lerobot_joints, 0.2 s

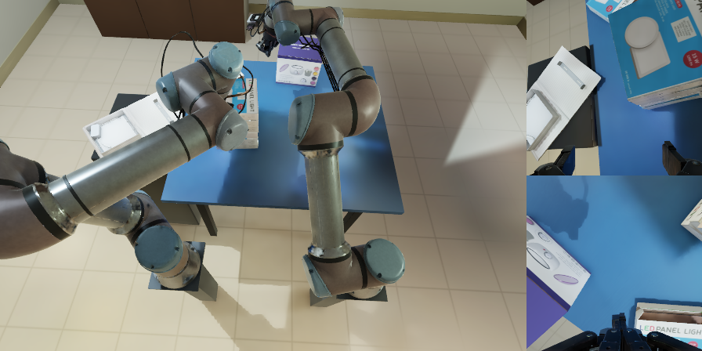R joints 103 -40 40 -106 -86 -26, 832 42 221, 26 13 -96, -64 77 -7, 0. L joints 43 -109 114 -92 -63 -218, 416 231 304, 28 35 -89, -9 -91 -39, 88. Camera -189 28 986, 49 1 -87, 5 -100 2
{"right_j1.pos": 102.9, "right_j2.pos": -39.7, "right_j3.pos": 40.2, "right_j4.pos": -106.3, "right_j5.pos": -86.1, "right_j6.pos": -26.1, "right_grip.pos": 0, "left_j1.pos": 43.5, "left_j2.pos": -108.6, "left_j3.pos": 113.8, "left_j4.pos": -91.6, "left_j5.pos": -63.4, "left_j6.pos": -217.9, "left_grip.pos": 100}

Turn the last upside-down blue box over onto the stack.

{"right_j1.pos": 104.4, "right_j2.pos": -39.6, "right_j3.pos": 43.0, "right_j4.pos": -114.1, "right_j5.pos": -92.5, "right_j6.pos": -27.6, "right_grip.pos": 0, "left_j1.pos": 43.5, "left_j2.pos": -108.6, "left_j3.pos": 113.8, "left_j4.pos": -91.6, "left_j5.pos": -63.4, "left_j6.pos": -217.9, "left_grip.pos": 100}
